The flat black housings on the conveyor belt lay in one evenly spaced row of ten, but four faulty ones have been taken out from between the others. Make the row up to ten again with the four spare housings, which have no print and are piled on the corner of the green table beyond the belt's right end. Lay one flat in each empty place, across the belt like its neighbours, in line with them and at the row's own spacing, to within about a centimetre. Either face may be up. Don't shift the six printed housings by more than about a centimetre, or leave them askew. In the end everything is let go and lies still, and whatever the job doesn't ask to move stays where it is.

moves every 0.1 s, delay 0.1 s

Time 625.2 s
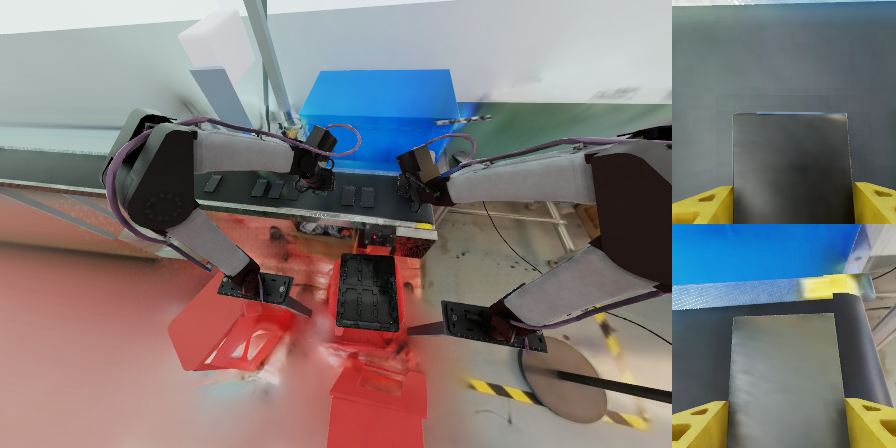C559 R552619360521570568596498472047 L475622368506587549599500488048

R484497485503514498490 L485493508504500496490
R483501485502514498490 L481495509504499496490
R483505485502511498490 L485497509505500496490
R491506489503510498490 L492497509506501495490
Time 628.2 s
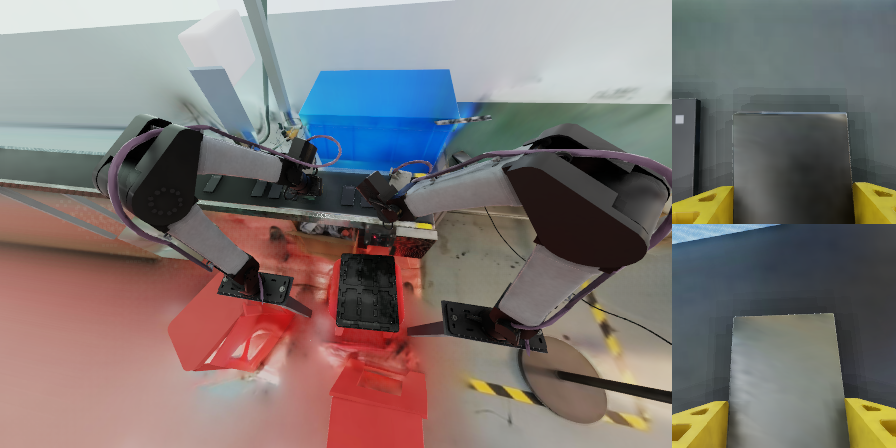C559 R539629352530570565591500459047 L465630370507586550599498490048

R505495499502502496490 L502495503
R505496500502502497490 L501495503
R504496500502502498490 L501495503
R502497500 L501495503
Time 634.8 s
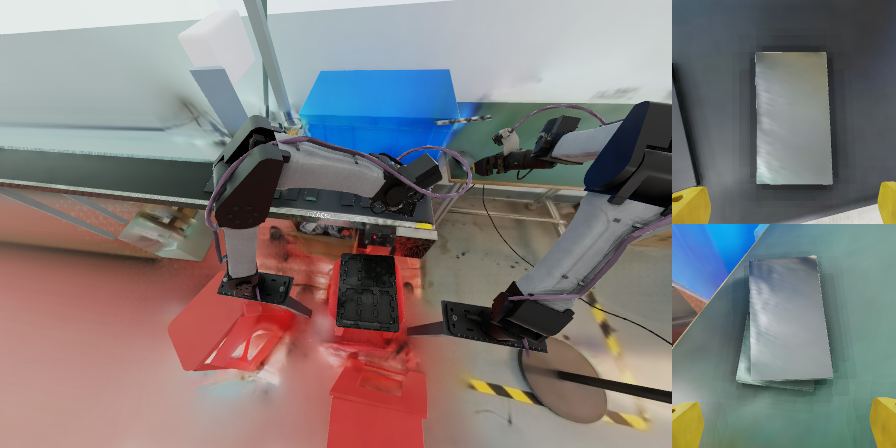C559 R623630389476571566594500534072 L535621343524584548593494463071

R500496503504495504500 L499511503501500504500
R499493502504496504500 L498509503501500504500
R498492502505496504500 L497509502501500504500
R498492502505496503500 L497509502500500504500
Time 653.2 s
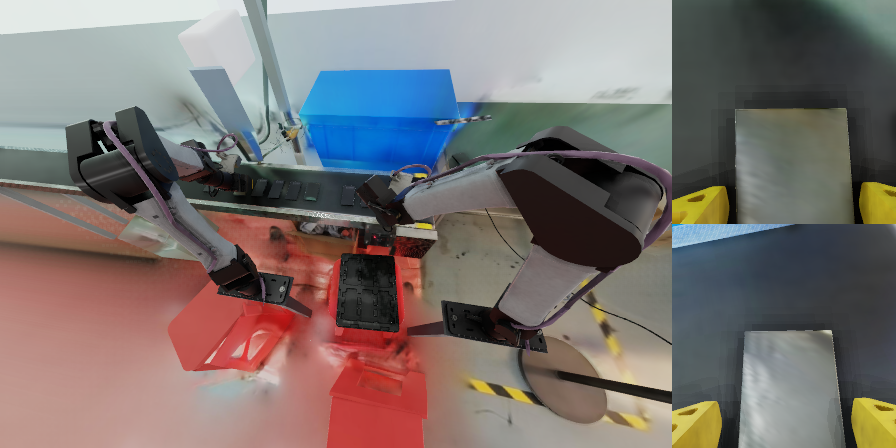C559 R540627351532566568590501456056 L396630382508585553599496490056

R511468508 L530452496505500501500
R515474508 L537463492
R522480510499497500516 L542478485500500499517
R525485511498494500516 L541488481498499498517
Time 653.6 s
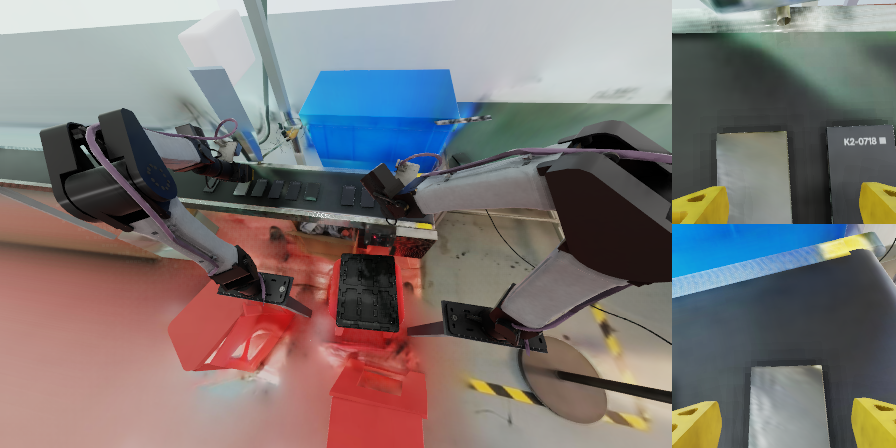C559 R542620353532565569590504456059 L404619382508582557599499487059

R527489511498492500509 L541491480498499499510
R516492509499492501500 L528490486
R512493511499490502500 L527489488501498500500
R513494512500489502500 L530490488502498500500
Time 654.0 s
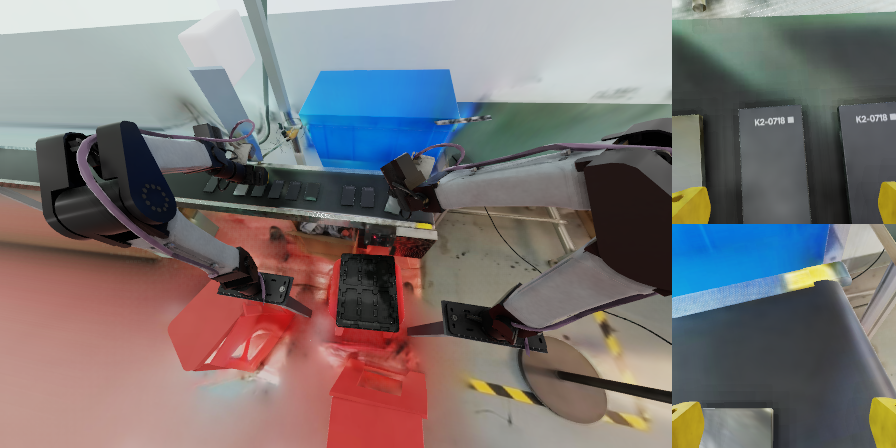C559 R552618356531566569591501458071 L417618376511584554599498484072

R519494514500488502500 L537491484501499500500
R514492512501490502500 L529488490
R510491514502489503500 L527487491503498499500
R511492514502487503500 L529490488502497499500
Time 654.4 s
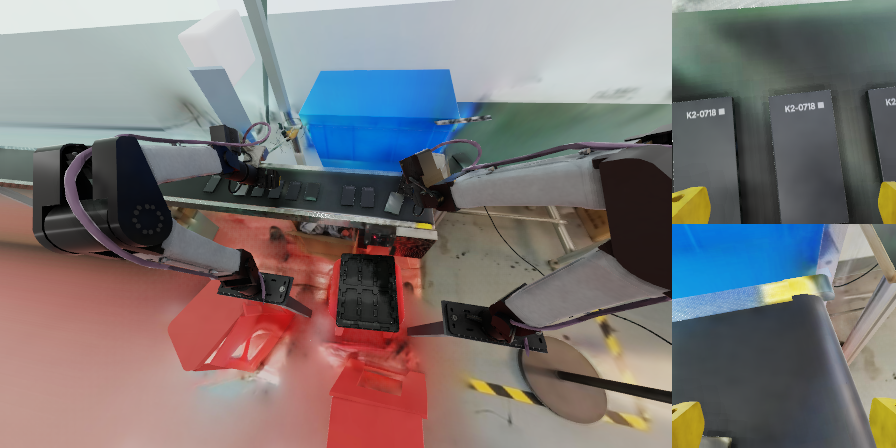C559 R560619358529567568592499462071 L428618373512584553598497481072

R516493515502487503500 L537491484502498499500
R513491513502489503500 L528490489
R510490514503488503500 L525490490502497499500
R510490515503487503500 L527491488501497500500
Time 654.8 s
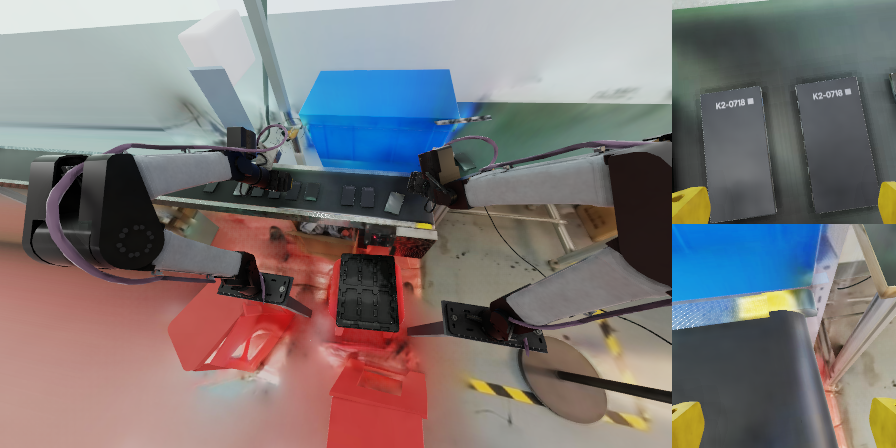C559 R567620361525568569595499467071 L439618369514584553598497478072

R516491516503486503500 L535492485
R512490513503489502500 L526491487
R510491513503488502500 L523491488502496499500
R510491513503486502500 L525492487502496499500
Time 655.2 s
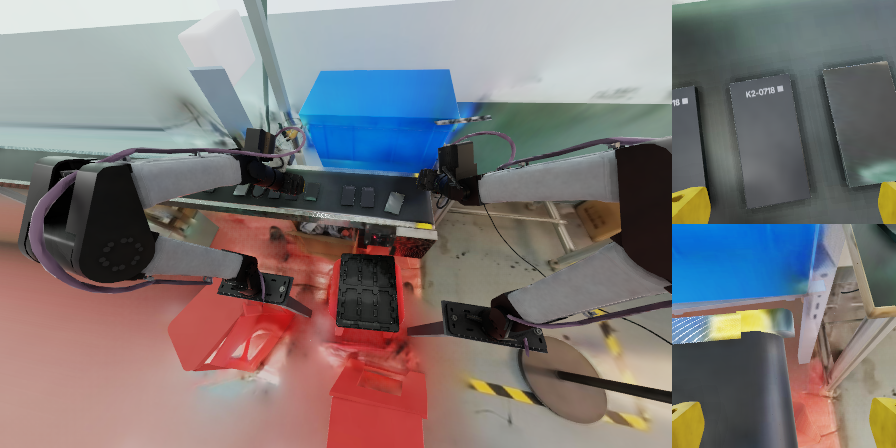C559 R574621364520569570596499473071 L450618365516584551597497475072

R515493515503486502500 L534492485502498500500
R513493513503489502500 L525492488
R510494513503487502500 L523491489502496499500
R510496515503486502500 L525491490502496499500
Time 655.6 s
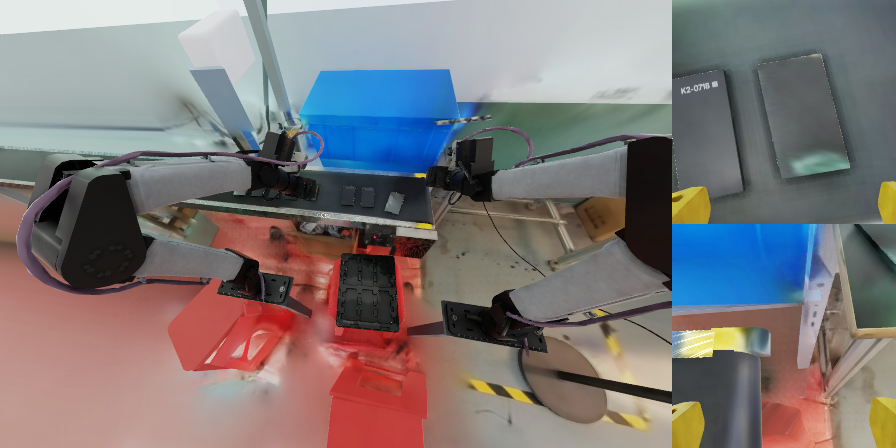C559 R581620367516569571598500478071 L461618360517585551596497472072

R516497517503485502500 L534491487502497499500
R512495516503488501500 L526490492502497499500
R510491518504487501500 L525488495502496499500
R510489520505486501500 L529486495503496499500
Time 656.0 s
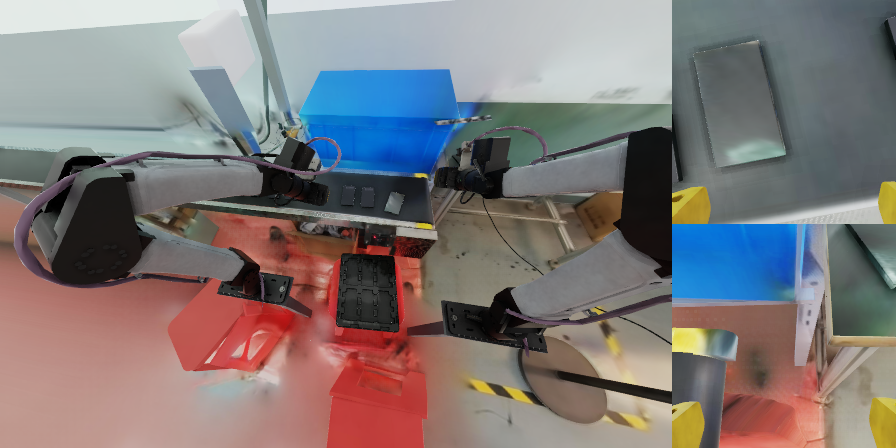C559 R588623368511570570599500485071 L471619355517585549595498470072

R516491521505485502500 L537486493503497499500
R513492517504488502500 L529488494502497499500
R512491517504487501500 L526488495502496499500
R511491518504486501500 L528488494503496499500
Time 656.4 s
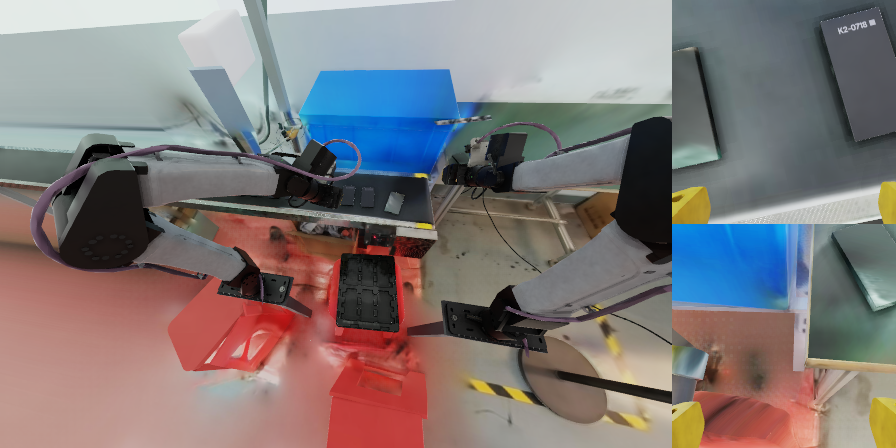C559 R595623372506570571600500491071 L482619351519586548595498467072

R516493519504485501500 L536488491503497499500
R513495513503488501500 L529488493503497498500
R512497512502488502500 L527487495503496498500
R511497513502486502500 L530487493503497499500
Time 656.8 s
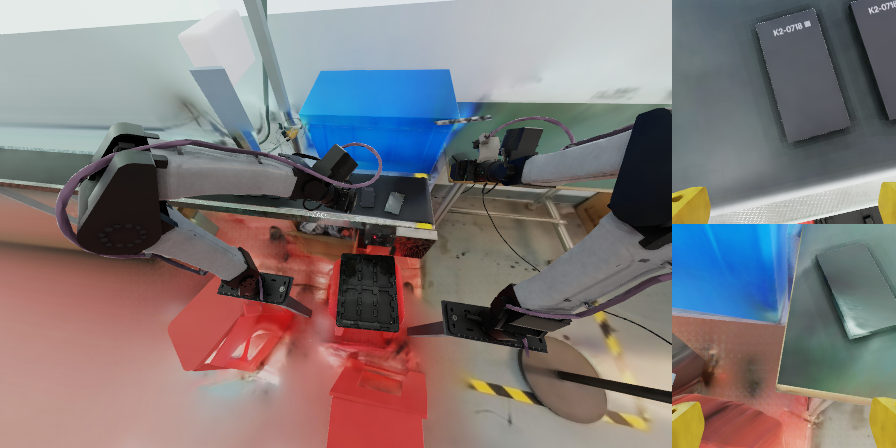C559 R601623375502569572600500497071 L492619348520586548594498466072

R517497516502485502500 L537488491503497499500
R513497511502488502500 L529488493502498499500
R511498510502488502500 L527489494502497499500
R508499511502487502500 L529489493502497499500
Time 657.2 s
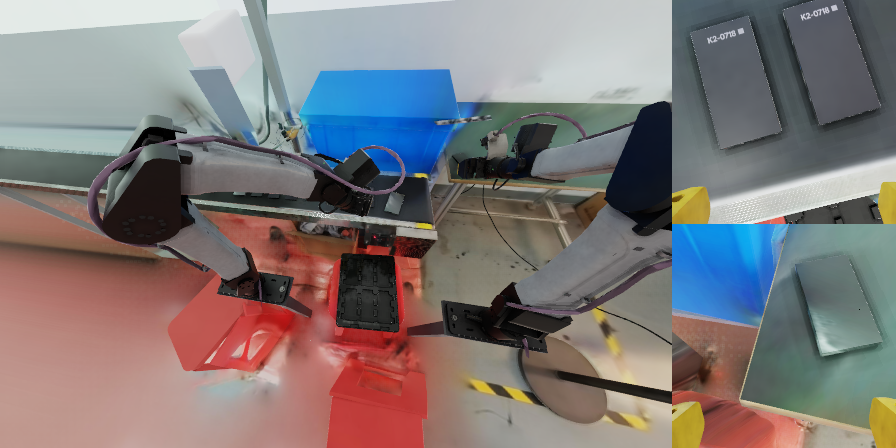C559 R609623379497569572600500504071 L504619344521586547593497464072

R513500514502486502500 L537490491503498499500
R510499510502489502500 L528490491
R510500509502489502500 L527491494502498499500
R508501510502488502500 L530492496502498500500
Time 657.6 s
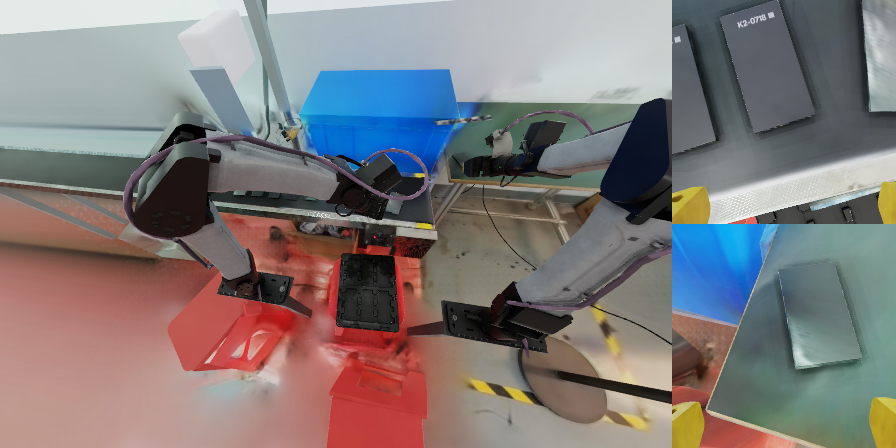C559 R613625382493570572600500510071 L514619340522586546592497462072

R510501512503487502500 L536493497
R512504511502489502500 L535497498
R509504509502491503500 L527499501
R505503509502492503500 L521498506503498500500
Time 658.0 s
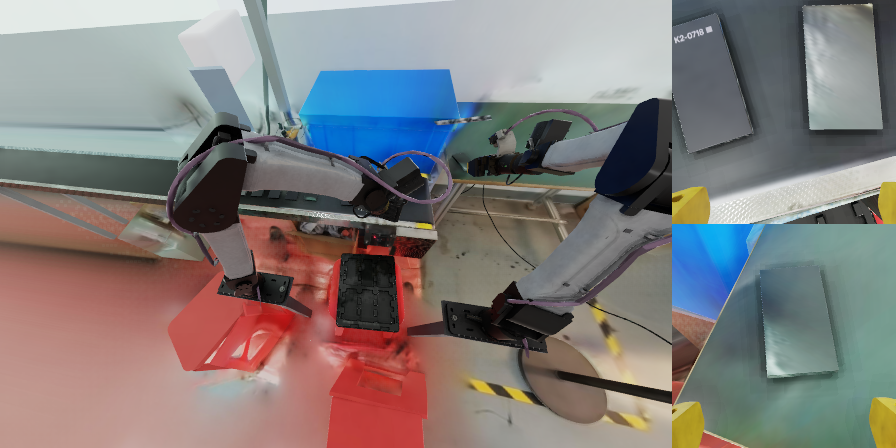C559 R619627386490570571599499516071 L527621339523586546592497461072

R502502507503492503500 L516496506503498500500
R501501507503493503500 L513495508503498499500
R501500506503494503500 L511495508503498499500
R500499507503494503500 L509495508503498499500
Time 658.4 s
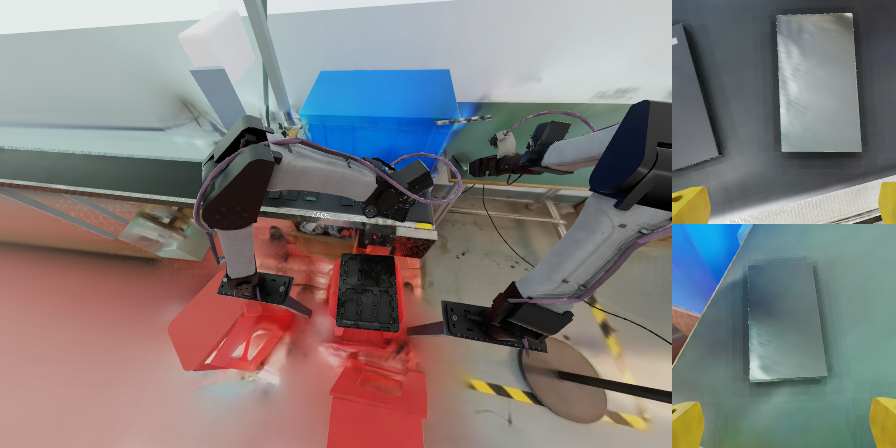C559 R620630387488570570598499518071 L530624341522586546592497461072

R500499506503495503500 L509495508503498499500
R500499506503495503500 L510494509503498499500
R501500505503495503500 L510493510503498498500
R501499506503495503500 L509493510503498498500
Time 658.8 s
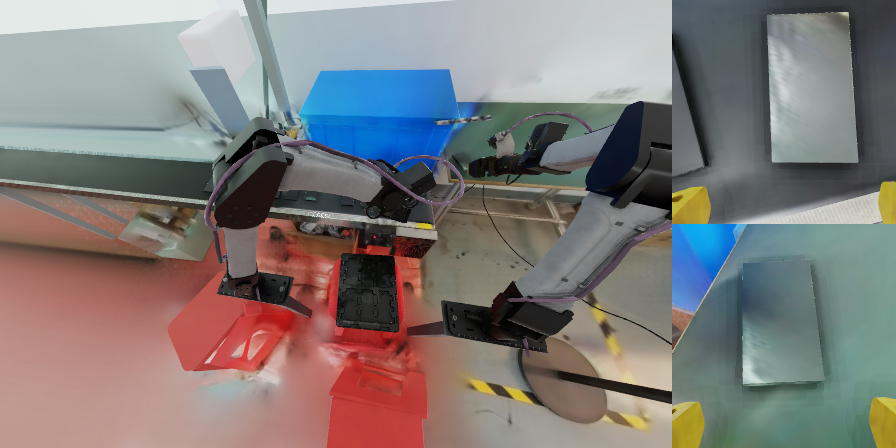C559 R621631388488570570598499518071 L532626341521587545592498461072

R500497505503495503500 L507492509503498498500
R499495505504495503500 L505490508503498498500
R498495503504495503500 L504489507503498498500
R498495503503495503500 L504489507503498498500
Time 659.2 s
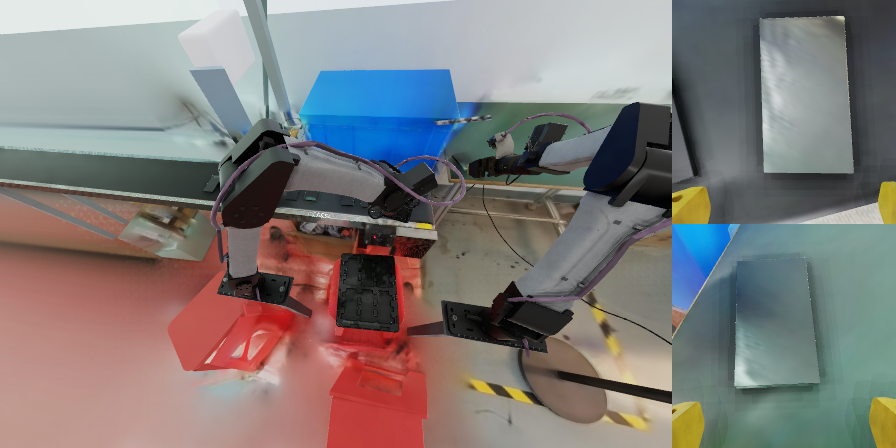C559 R621632389487570570598499518071 L533627342521587545592498461072

R498495503503496503500 L504489507503498498500
R498495503503496503500 L504488507503498498500
R498495503503496503500 L504489507503498498500
R499495503503496503500 L504489507503498498500
R499495503503496503500 L504489507503498498500
R499495503503496503500 L504489507503498498500
R498497502503496503500 L503489507503498498500
R498497502502496503500 L502491506503499499500
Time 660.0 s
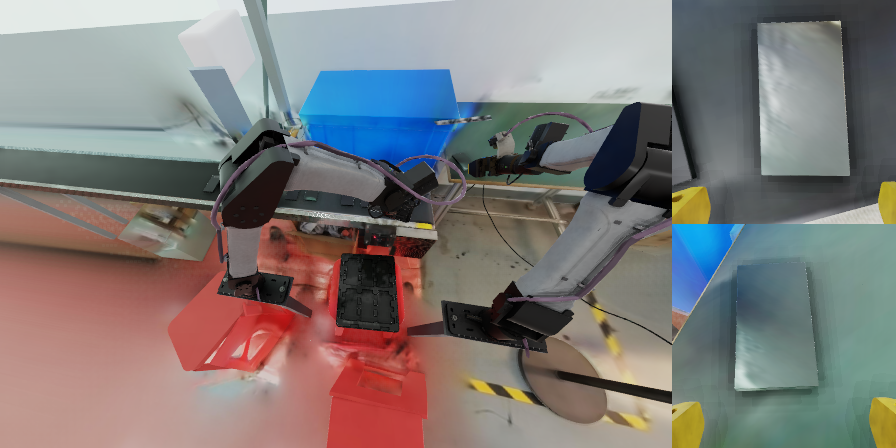C559 R621631389486570571598500519071 L534626342522586546592497461072

R498497502502496502500 L500494505
R498497502502497502500 L499495504
R498497502502497502500 L500495503
R498497502502497502500 L500495503
R498497502502497502500 L500495503
R498497502502497502500 L500495503
R498497502502497502500 L500495503
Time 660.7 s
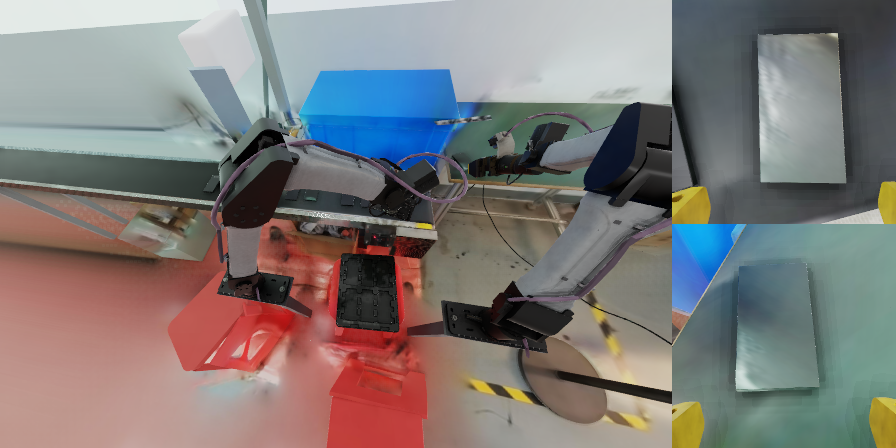C559 R621631389486569571598500520071 L534625343522586547592497462072

R499497502502497502500 L499496502
R499498501502498501500 L499497501
L499498501
L499498500
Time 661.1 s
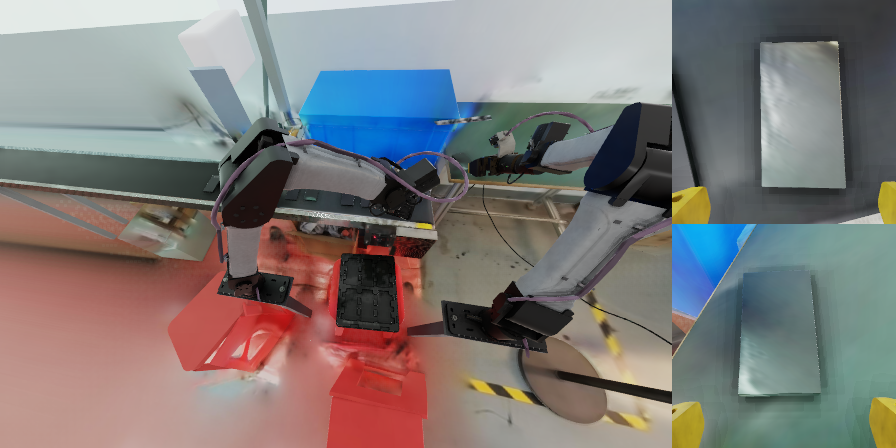C559 R621631389484568571598501521071 L534624344522585548593497462072

hold
hold
hold
hold
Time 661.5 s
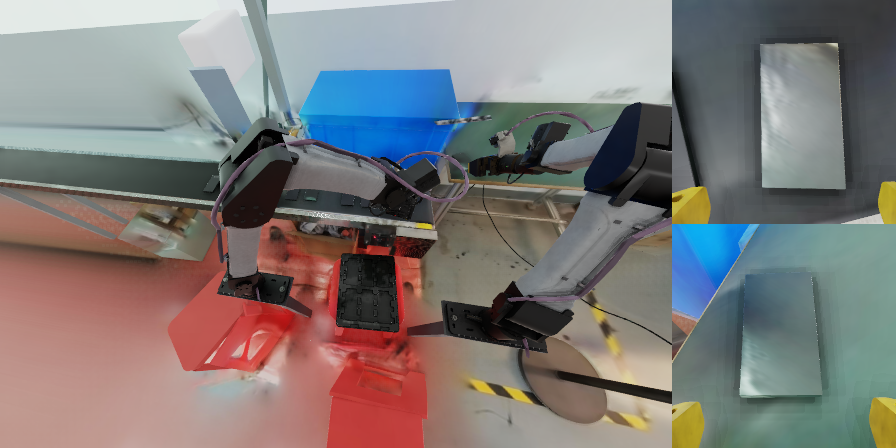C559 R621630390483568572598501522071 L535624344522585548593497462072

hold
hold
R500502498
R500502498
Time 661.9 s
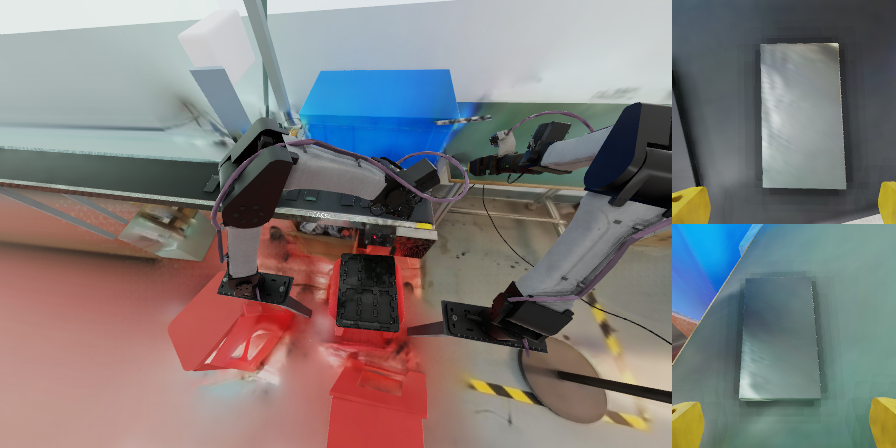C559 R621630390483567572598501522071 L534624344522585548593497462072

R493504512 L504502510
R487506524 L509504519
R486505527 L510506521
R485504529 L510514519
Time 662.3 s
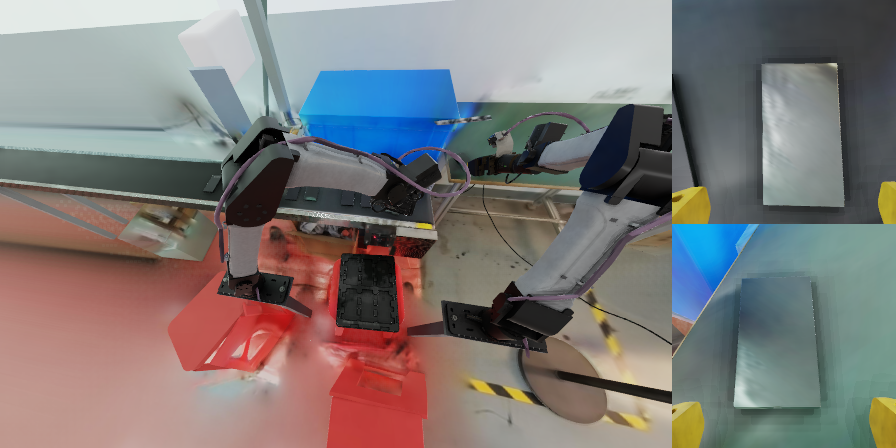C559 R620632392482567572597501523071 L536623348523584549593497463072

R488503527 L509518513498502501500
R495502524 L511517509498503501500
R499505519 L511516506498503500500
R501506515 L513515504498503499500
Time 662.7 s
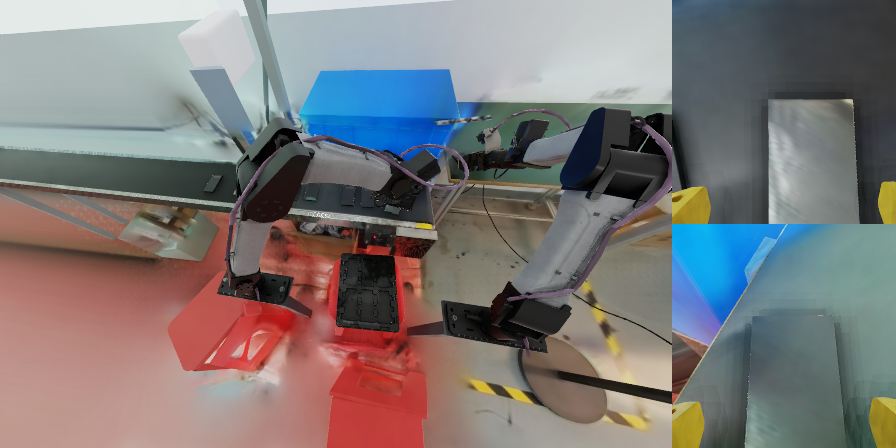C559 R616634400481567572597501524071 L537626353520584550593499463072

R501505511 L511514501498502498500
R500505507 L509514500498502498500
R498505505 L507515499498501498500
R498505505 L506515498498501498500
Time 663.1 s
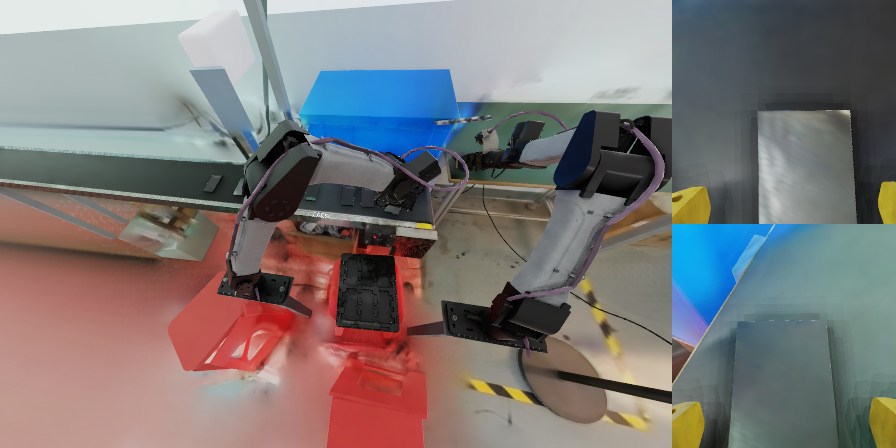C559 R617636402482567572597501523071 L539628354521584550593500462072

R498506505 L505518498498501498500
R498506506 L504519497498501498500
R498505506 L503520497497501499500
R498503505 L501520496497501500500
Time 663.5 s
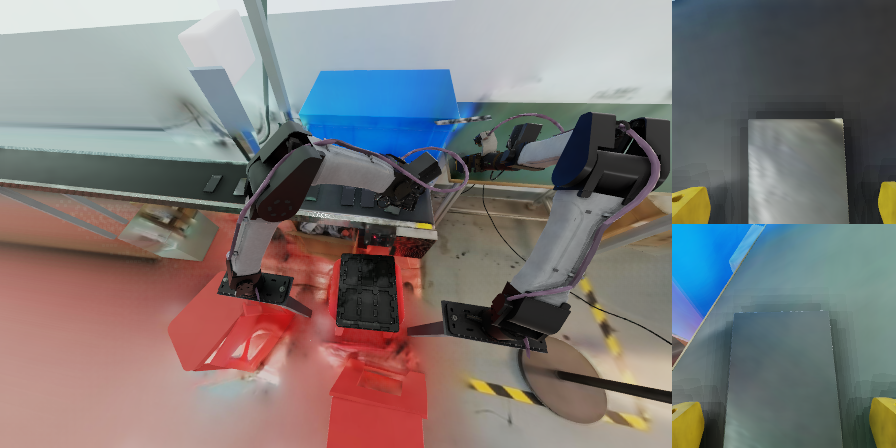C559 R617638402482567572597502523071 L540629355522583550593498462072

R498501505 L499519495497501501500
R498501504 L499516495497501500500
R498501504 L499515495497501500500
R498501504 L499515495497501500500
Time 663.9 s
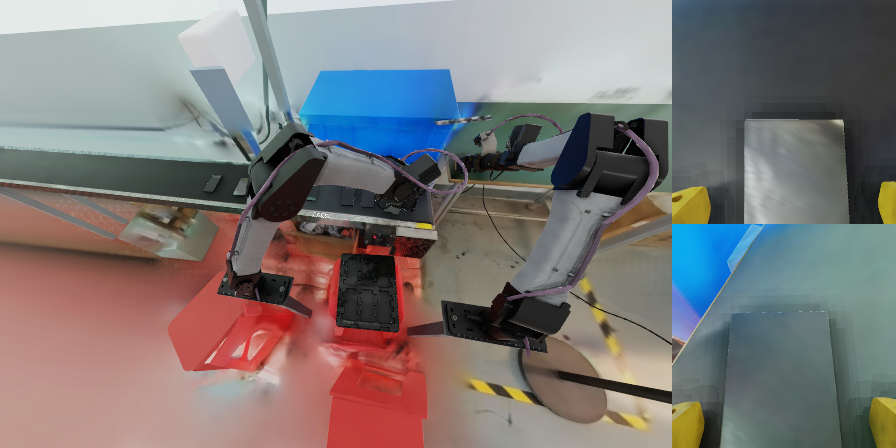C559 R617639402482567572597501523071 L541630355522584550593498462072

R498502504 L499514495497501500500
R498501504 L499514495497501500500
R498501504 L499515495497501500500
R498501504 L499514495497501500500
R498501504 L499514495497501501500
R498501504 L499514495497501501500
R498501504 L499514495497501501500
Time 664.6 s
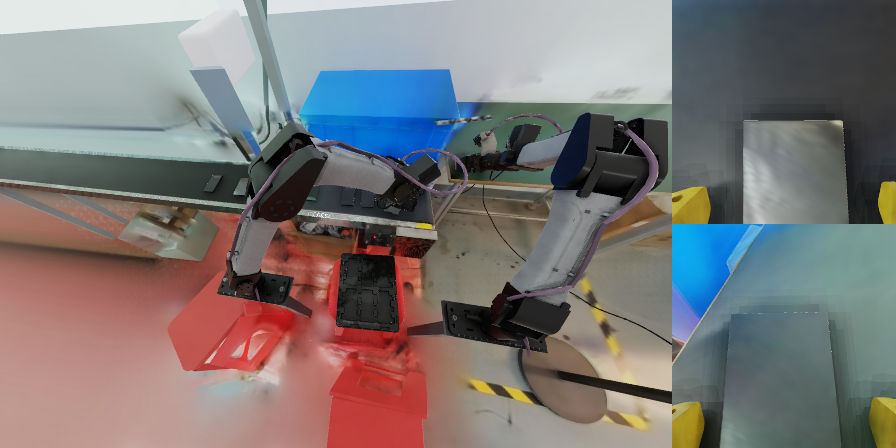C559 R617639402483567572597501523071 L541630355522583550593498462072

R498501503 L499514495497501501500
L499514495497501501500
L499514495497501501500
L499513495497501500500
